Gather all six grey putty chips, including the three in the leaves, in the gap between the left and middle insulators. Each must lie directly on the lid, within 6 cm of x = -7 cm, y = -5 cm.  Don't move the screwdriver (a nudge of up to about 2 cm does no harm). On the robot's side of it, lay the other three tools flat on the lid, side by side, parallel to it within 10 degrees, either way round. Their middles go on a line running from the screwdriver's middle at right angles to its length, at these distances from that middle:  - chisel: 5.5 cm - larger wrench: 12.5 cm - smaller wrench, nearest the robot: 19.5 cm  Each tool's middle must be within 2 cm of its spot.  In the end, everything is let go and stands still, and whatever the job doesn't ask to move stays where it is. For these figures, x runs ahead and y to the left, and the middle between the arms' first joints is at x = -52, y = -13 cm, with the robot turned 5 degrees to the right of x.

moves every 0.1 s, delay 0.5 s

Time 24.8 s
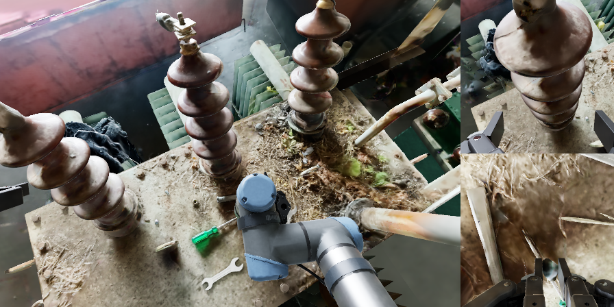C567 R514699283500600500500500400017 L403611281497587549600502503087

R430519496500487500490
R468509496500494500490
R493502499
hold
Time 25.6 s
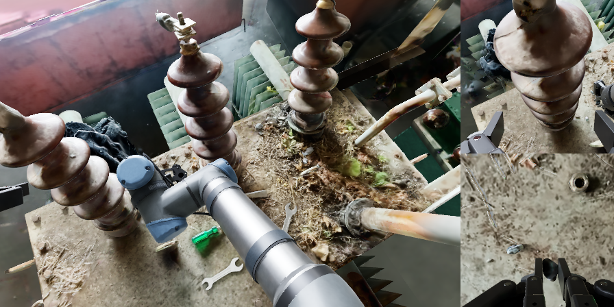C567 R452708295500600500545500411017 L403611281497587549600502503087

R500511500
R500511500
R500512500
R500514499
R501511499
R500508499
R500506500
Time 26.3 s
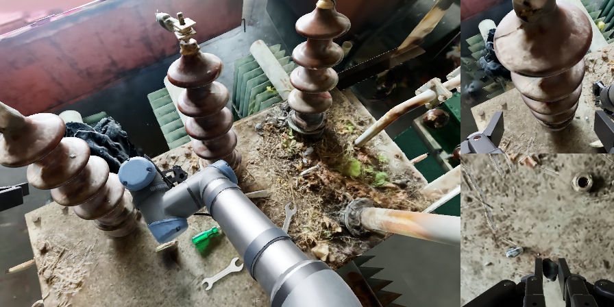C567 R452711295500600500545500411017 L403611281497587549600502503087

R500504500
R500503500500500500514
R500501499500500500511
R500502499500500500511
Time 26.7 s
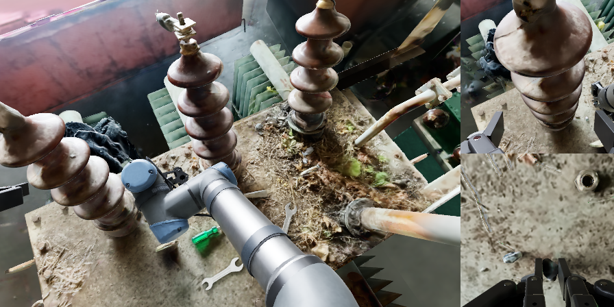C567 R452714295500600500545500411017 L403611281497587549600502503087

R501501499500500500506
R500495500
R500489500
R500483500
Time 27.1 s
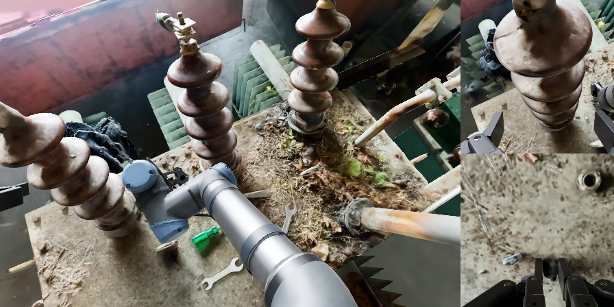C567 R452715295500600500545500411020 L403611281497587549600502503087

R500482500
R500482500
R499488501
R499494501
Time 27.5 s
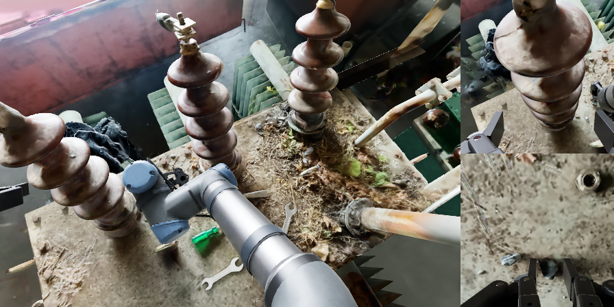C567 R452715295500600500545500411028 L403611281497587549600502503087

hold
hold
hold
R495499490500502500500
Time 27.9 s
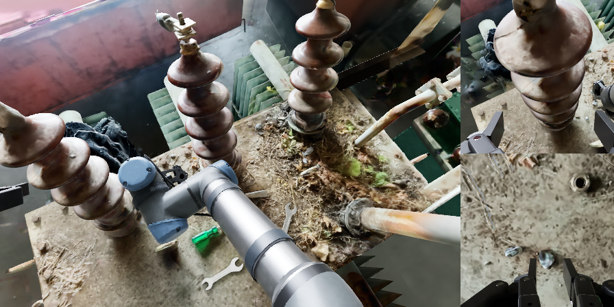C567 R452709295500600500545500411028 L403611281497587549600502503087

R484500467500507500500
R476501446499511500500
R478501450500510500500
R489500473500505500500
R497500493
hold
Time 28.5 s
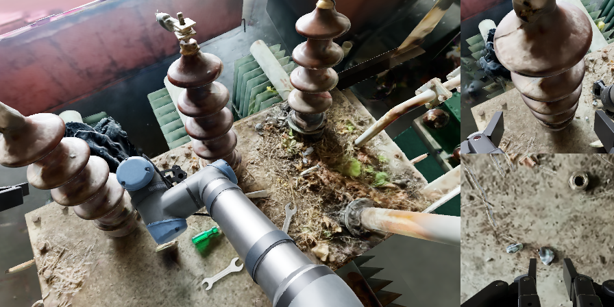C567 R451708293500600500543500410028 L403611281497587549600502503087

hold
hold
R498505503500503500500
R496510506500507500500
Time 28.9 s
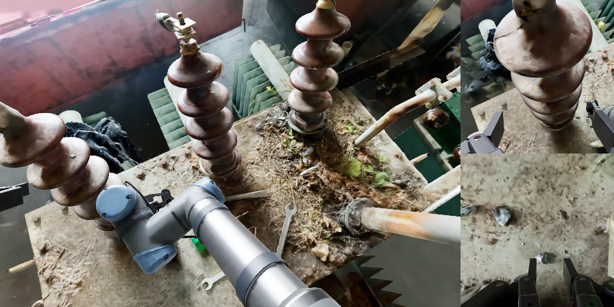C567 R444709278500600500534500406028 L403611281497587549600502503087

R495511507500508500500
R498511504500504500500
R499511501
R500509500
R500509500
R500508500
